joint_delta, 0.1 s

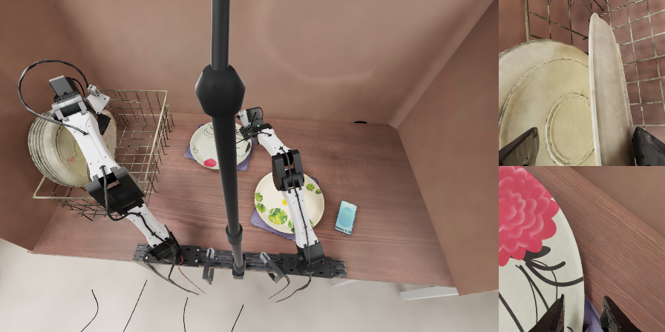R joints 24 151 131 -24 -1 -18, 620 24 63, 65 30 -70, 58 -79 20, 21. L joints 37 105 122 -67 -2 50, 357 549 334, 48 43 -76, -3 -86 -51, 62. Camera -180 -30 964, 54 2 -84, 8 -100 2

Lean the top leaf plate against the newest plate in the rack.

R500500500500500500499 L512495458572411595512
